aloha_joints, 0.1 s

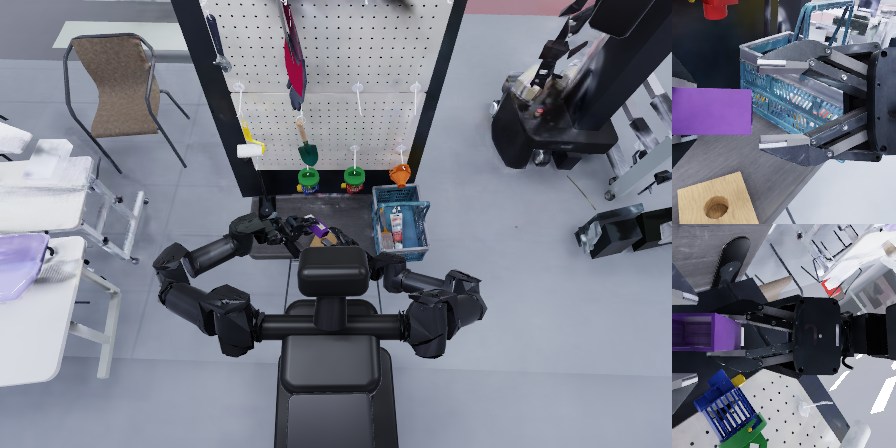R joints -30 -41 80 -100 13 0 -27, 418 19 223, 68 73 -4, 44 -37 82, 52. L joints -52 56 -82 -102 -23 -8 -16, 461 79 223, 42 -72 -56, -41 40 -82, 30. Camera -184 -17 1480, 46 1 -89, 0 -100 0
[-0.904, 0.980, -1.434, -1.782, -0.400, -0.141, -0.277, 0.28, -0.531, -0.718, 1.400, -1.738, 0.232, 0.006, -0.471, 0.49]

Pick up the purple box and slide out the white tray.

[-0.904, 0.980, -1.434, -1.782, -0.400, -0.141, -0.277, 0.00, -0.519, -0.660, 1.399, -1.679, 0.245, 0.004, -0.518, 0.49]
